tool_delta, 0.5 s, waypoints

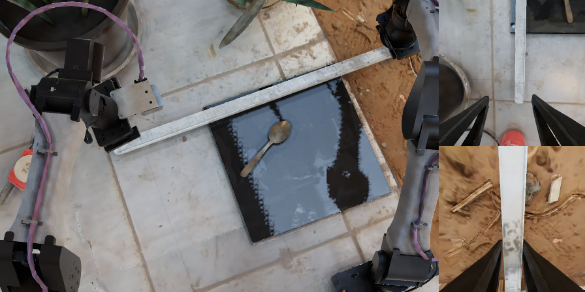R 376 1090 491, 16 99 1, 37 -5 -93, 29. L -172 984 299, 29 95 15, 39 3 -92, 65. Camera 1103, 0 97 24, 100 0 0

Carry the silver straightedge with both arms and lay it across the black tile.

R496496504502500500471 L493504531494501502501
